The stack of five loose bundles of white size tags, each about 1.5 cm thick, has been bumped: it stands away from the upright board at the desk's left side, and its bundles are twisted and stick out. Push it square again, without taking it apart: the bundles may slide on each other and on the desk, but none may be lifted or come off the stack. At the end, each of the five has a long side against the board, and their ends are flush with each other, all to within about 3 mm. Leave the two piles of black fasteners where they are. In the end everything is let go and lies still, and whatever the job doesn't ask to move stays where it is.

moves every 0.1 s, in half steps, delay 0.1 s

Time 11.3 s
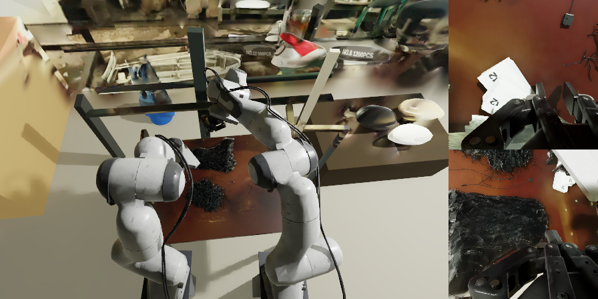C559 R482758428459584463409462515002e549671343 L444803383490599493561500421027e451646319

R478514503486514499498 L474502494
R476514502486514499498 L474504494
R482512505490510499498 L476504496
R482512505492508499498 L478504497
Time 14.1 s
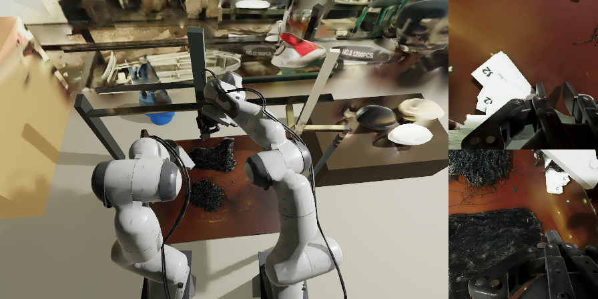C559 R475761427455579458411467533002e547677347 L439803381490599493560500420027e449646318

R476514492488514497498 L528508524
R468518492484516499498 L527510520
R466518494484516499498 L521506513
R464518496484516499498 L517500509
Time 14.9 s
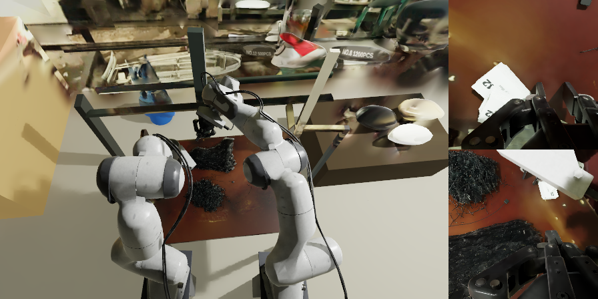C559 R469765425451575454415473546002e546681348 L439805383489599492559500420028e450647321

R504496500
R504498500
R504498500
R494502498496504500498 L498496500
R486508495492508499498 L494494500500498498500
R476512494488514497498 L488492499
R468518492484516497498 L480490501
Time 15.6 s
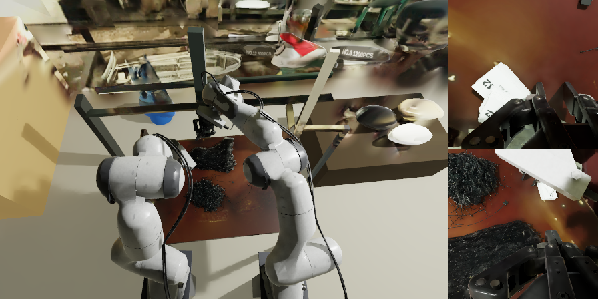C559 R469765424451574454416474548002e546681349 L439805383489599492560500420028e450647321

R464520492484516497498 L476490498
R460520493484516499498 L476490496
R460520495484518499498 L478490495
R460518497484518499498 L478490493
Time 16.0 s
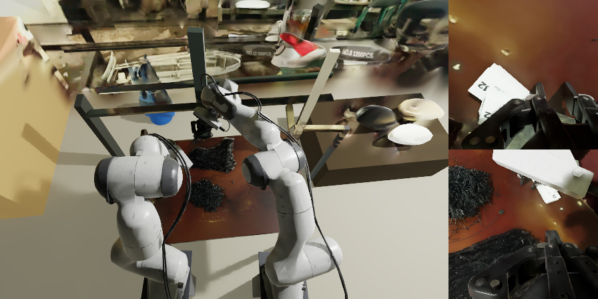C559 R465767422448571452420479556002e545683349 L435805383489599492561500420028e449647321

R460518499484518497498 L481490491
R460518499484518497498 L479490489
R460520499484518497498 L479490489502510496500
R460520499484518497498 L479490489502520496500
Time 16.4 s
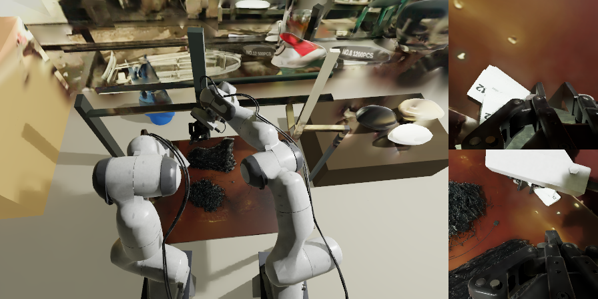C559 R461769421445567450424485564002e544686350 L431805383489599492560500420028e448647321

R460520499486518497498 L481488489500530496500
R458520501486518497498 L483488489500536498500
R458522501486520497498 L483488489500538496500
R456522503486520497498 L485488489500540496500
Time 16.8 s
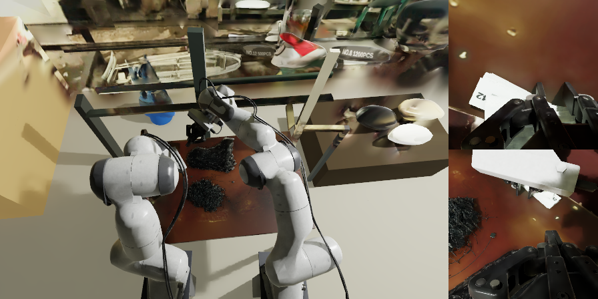C559 R456771419442563449429492570002e543688351 L428805382489599494549500413028e446647321

R456524505486520497498 L485488487500542496500
R456524505488522497498 L487488487502542496500
R455526507488522497498 L489488487502542496500
R458526505488522497498 L489488487500542496500
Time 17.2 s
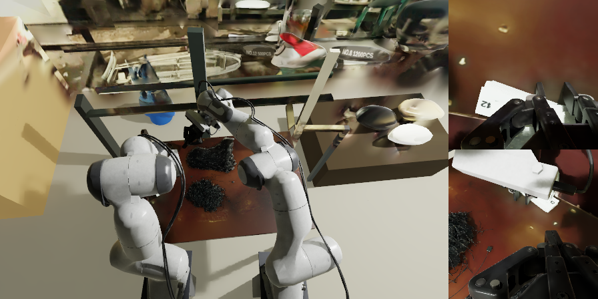C559 R452773418439560448435498576002e542691352 L424805382488599496530500404028e444647321

R458526503486522497498 L485486487500536496500
R458526503486522497498 L483486487500532496500
R458526503486522495498 L483486487500522496500
R460526503486520495498 L483486487500512496500
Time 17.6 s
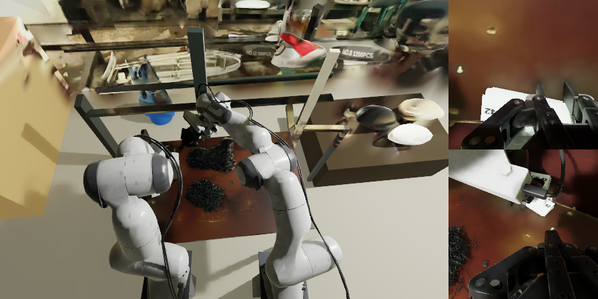C559 R447775418435556449441505581002e541693352 L422805382488599498512500401028e443647321

R458526501486520495498 L481486487500506496500
R458526503488522495498 L477486486
R468522506492518497498 L479486487
R470520504492516497498 L479486487
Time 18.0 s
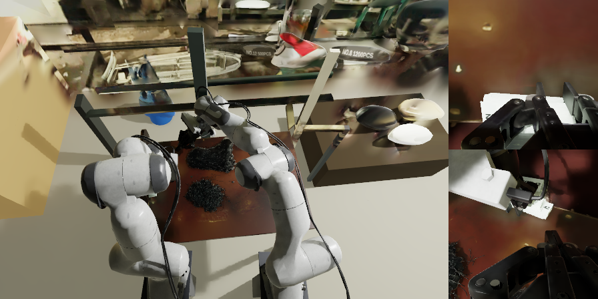C559 R442778417432553450447512584002e539695352 L420805382489599499508500400028e441647321

R474520504492516495498 L483486487
R474520504492516495498 L479486487
R472520502492516495498 L481486487
R472522500492516495498 L483486487
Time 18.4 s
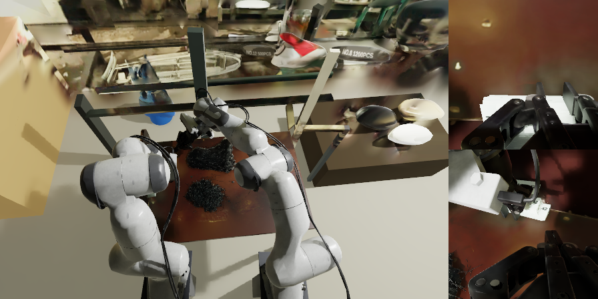C559 R440779416430551450452517586002e539696352 L419805382489599499508500400028e441647321

R472522500492516495498 L485486487
R476522500494514496498 L485486487
R482518501496510498498 L485486487
R488516503498508498498 L485486487
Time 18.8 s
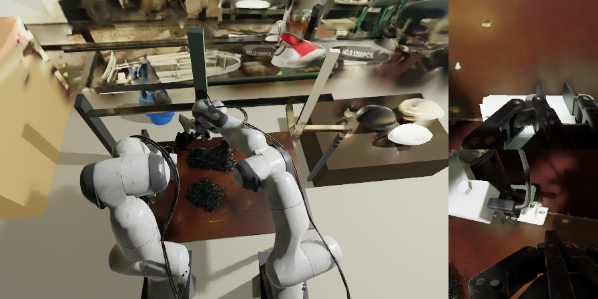C559 R437780416428549451455521587002e538697352 L419805382489599499508500400028e441647321

R490514503500508498498 L485486489
R492512505500508498498 L485486489
R492512505502508496498 L485486487
R494512502500506496498 L485486487
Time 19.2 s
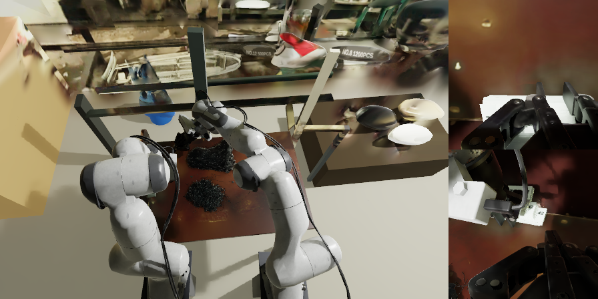C559 R436780416427549452457521588002e538697352 L419805382489599499508500400028e441647321

R494508498 L485486487
R498504498 L485486487
L485486489
R504498500 L485486489
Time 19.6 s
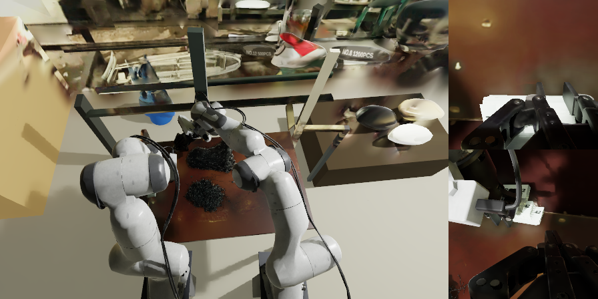C559 R435782416427550454459522589002e537697352 L419805382489599499508500400028e441647321

R504496500 L485486487
R504496500 L485486489
R504496500 L485486487
R504496500 L485486489
R504496498 L485486487
R504498498 L485486487
R504500498 L485486487
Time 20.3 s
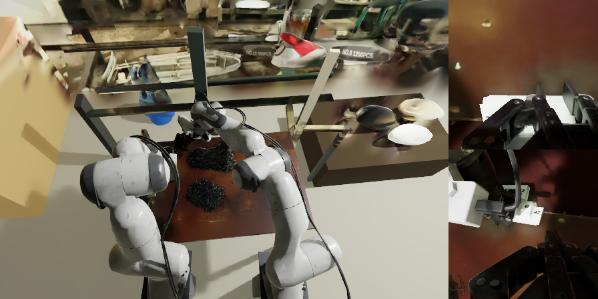C559 R435782416427550454459522589002e537697352 L419805382489599499508500400028e441647321

L485486489
L485486489
L485486487
L485486489
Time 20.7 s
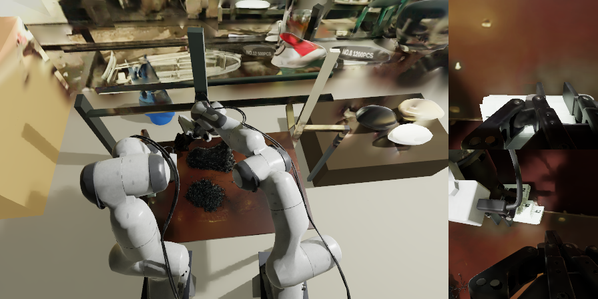C559 R436782416427550454460522589002e537697352 L419805382489599499508500400028e441647321

L485486489
L485486489
L507476490
L529466492
L529466492
L539456487498508506500
L546450477493520514500
L554442472493526520500
L556438470491528521500
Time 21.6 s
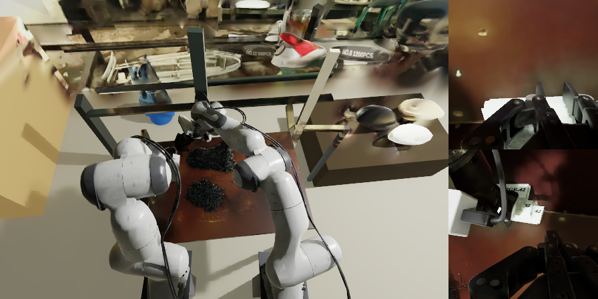C559 R436782416427550454460522589002e537697352 L422804381484599498500498400028e442646319

L554438470492530524500
L550438469492530526500
L536448474495520518500
L525458480497508510500
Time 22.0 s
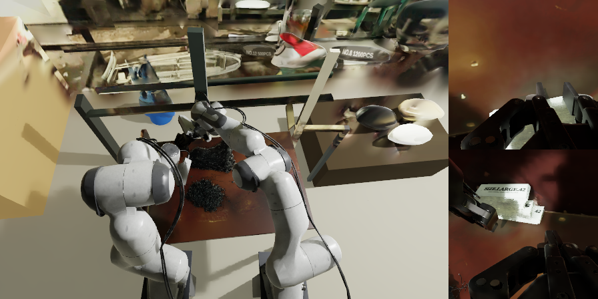C559 R436782416427550454460522589002e537697352 L428799378472596497483492402028e445643313

L513466483
L507472484
L507474486
L509474487
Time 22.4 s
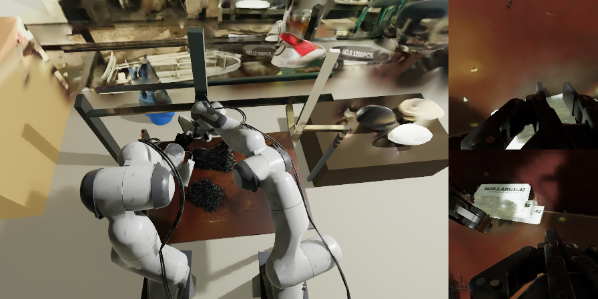C559 R436782416427550454460522589002e537697352 L429797377469595497481490402028e445642311

L511474491
L510478495
L508486499
L504494500
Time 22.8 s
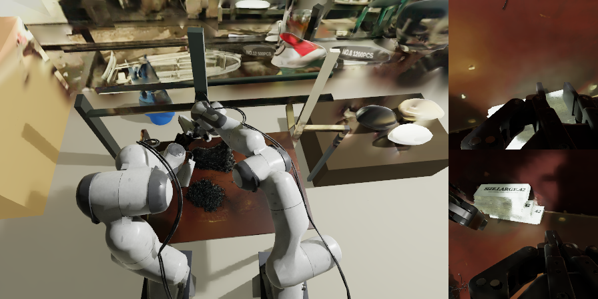C559 R436782416427550454460522589002e537697352 L430794376469595497482491402028e445641308

hold
L498504502
L498506502
L500506504
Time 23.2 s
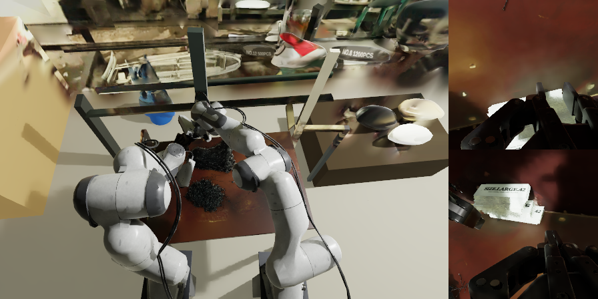C559 R436782416427550454459522589002e537697352 L430793375469595497482491402028e444641306

L500506504
L500506504
L500506504
L500506504
L500504504
L500504506
L500502506
L499500508
L502500506
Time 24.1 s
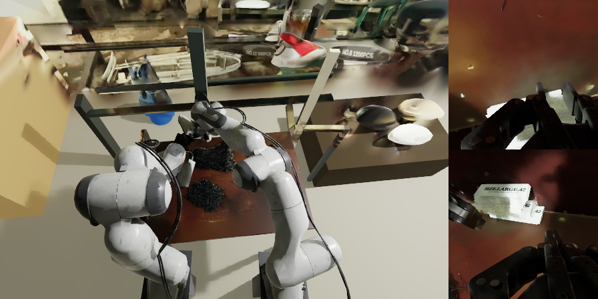C559 R436782416427550454459522589002e537697352 L430794375469595497482491402028e445641307

L502500504
hold
hold
hold
R490504493 L501500490492512505479
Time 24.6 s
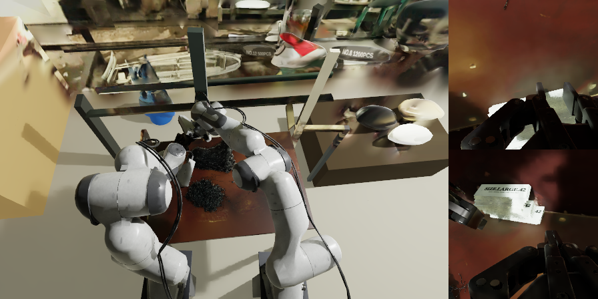C559 R436782416427550454459522589002e537697352 L430794376469595497482491402028e445641307

R479508487500498500498 L499500480483524511479
R471514480 L498498472473534516482
R464518475 L496496468469540520492
R460524473498498500498 L494496470466542522500
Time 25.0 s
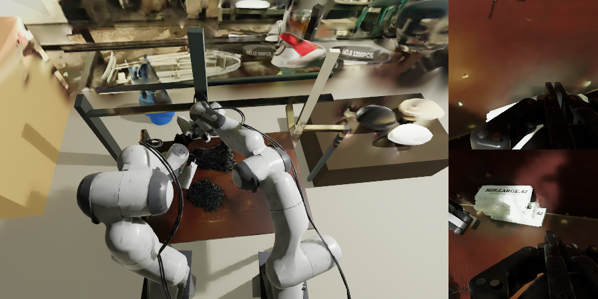C559 R434782415427550453458522588002e536697351 L431794373464593493473483405007e446641307

R460528475 L492494469466544522500
R459530479 L490494469466544522500
R457530483500502498498 L490494469464544522500
R457530487 L488494469464542522500
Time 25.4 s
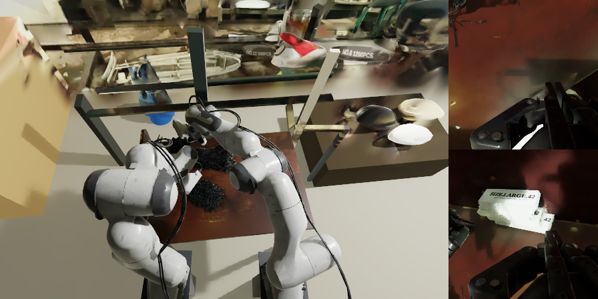C559 R429784410429549450456523587002e534698350 L430794369453587488458466416007e448642309

R455530489500502498498 L488494469464542522500
R453530491 L488494469464544524500
R450530493 L490492469464544524500
R454528497 L490492471464544524500
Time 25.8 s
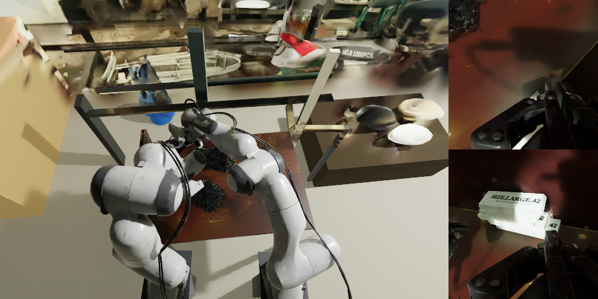C559 R425786405430549449454523586002e532699350 L430794364442580485447448433007e452643311

R456526501500506498498 L490492471464544522500
R460522503500506498498 L490492473464542522500
R464520506498506498498 L488492471464542522500
R463520508498508498498 L486492473462542524500
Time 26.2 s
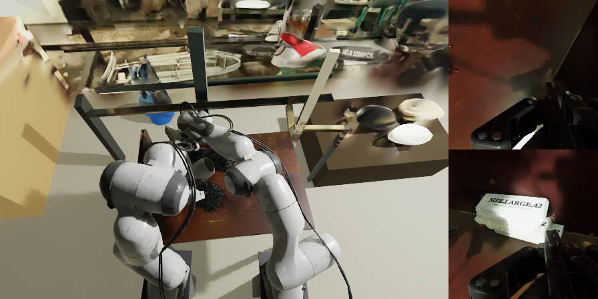C559 R421788403430549448453523585002e530701349 L429794360431571486441434454007e456644313

R463522508500508496498 L484492473462544524500
R463522508500508496498 L480494475464542522500
R464520506500508498498 L476494474464540522500
R464520506500508498498 L463496477473528516500
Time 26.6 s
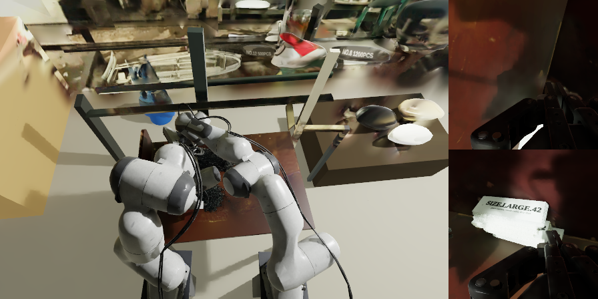C559 R418789402430549448453523585002e528702349 L428794357421561491442422477007e460646315

R467520508500508498498 L457496483481518511500
R469518508500508498498 L453496487488508505500
R473516510500508498498 L461494489492504503500
R475516512498508498498 L462494491492502501500
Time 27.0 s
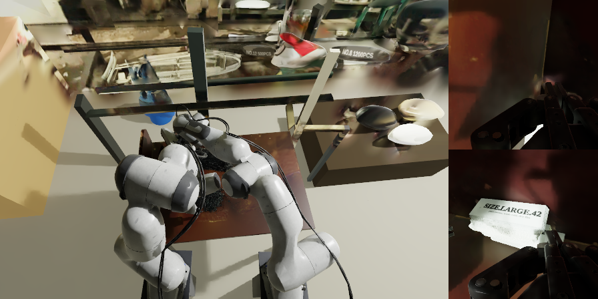C559 R416789401430550448453523585002e527703348 L424795356418556494445418487007e461647317

R475516512498508498498 L466496494492502499500
R475516512498508498498 L468498494492502499500
R475516510500508498498 L468500492492502499500
R475516508500506498498 L468502492492502497500
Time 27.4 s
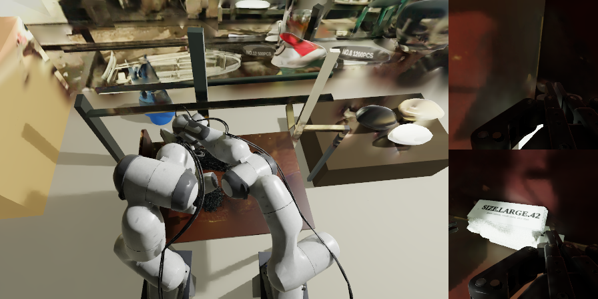C559 R415790401430549448453523585002e527704348 L421794357417555494446417488007e460647318

R475514508500506498498 L468504494494502498500
R477514510500508498498 L474504492494502498500
R481514511498508498498 L481502491494502496500
R483514513498508496498 L487502489494500496500
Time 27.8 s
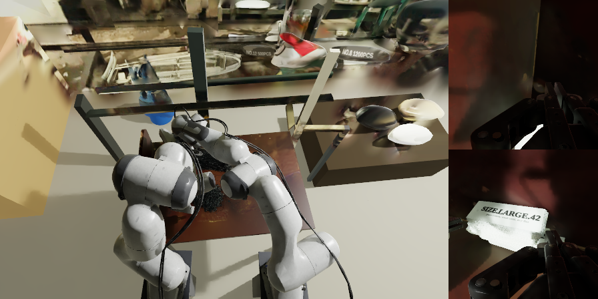C559 R414790400430549448453523585002e526705348 L418794358417555495446417488007e460648319

R483514513498508498498 L489502487494500496500
R483514513500508498498 L489502487494502498500
R485514509500506498498 L489500487494502498500
R490510505 L491500489494502498500
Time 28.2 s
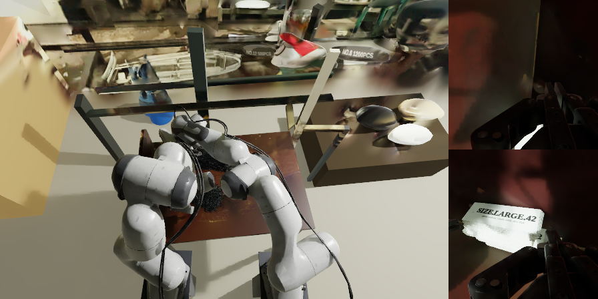C559 R413791401429549450455524586002e526706348 L417795357417555494446417489007e459648319

R494506504 L495498492
L498498496
L500496500
L502494500
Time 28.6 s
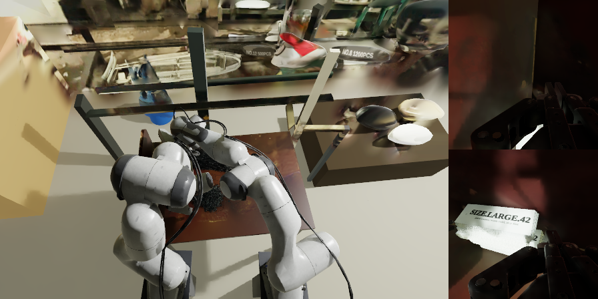C559 R412792402428549451457524587002e525708348 L416795356417555493445417491007e459648319

R504500498 L502494500
R504500498 L502494500
R504500498 L502496500
hold
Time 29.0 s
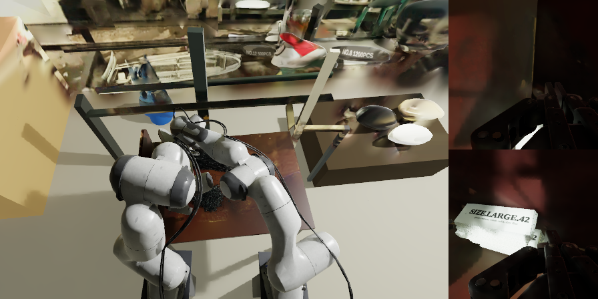C559 R412792402429550451456524587002e525708348 L416795356417556494445417491007e458647318

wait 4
L500500506
L499500510
R502498496 L497500514
R502498494 L497500520
R503498490 L496500524
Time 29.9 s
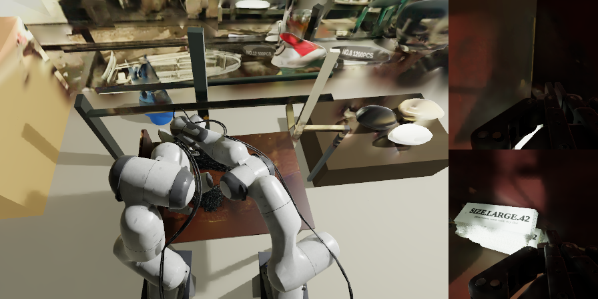C559 R412792402429550451456524587002e525708348 L416794356417556494444417491007e458647318

R503498486 L496500528
R503498482 L494500528
R505498478 L492502528
R505496478 L492502526
